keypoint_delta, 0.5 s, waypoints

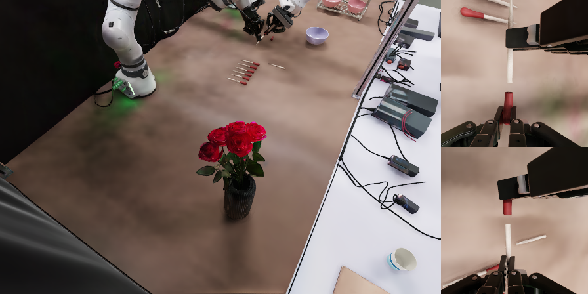R 209 748 1228, 47 84 -27, 73 -54 -42, 5. L 265 754 1303, -52 83 19, -73 -55 40, 12. Camera 869, 0 83 56, 100 0 0

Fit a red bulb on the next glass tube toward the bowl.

R500501500502497499495502503 L493500491509506494491493505
